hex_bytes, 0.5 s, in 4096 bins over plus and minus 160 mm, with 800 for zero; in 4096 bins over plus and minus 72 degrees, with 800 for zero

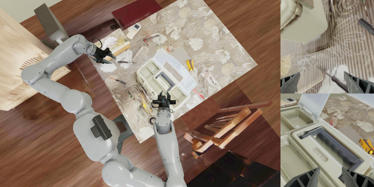R 159 973 195, 16 52 84, 98 -21 -5, 25. L -197 1032 441, 71 69 -13, -68 64 -36, 51. Camera 1213, 0 98 19, 100 0 0

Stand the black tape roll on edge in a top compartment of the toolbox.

4D86D94D59E67746668106E184B9986E1832BFD7B6
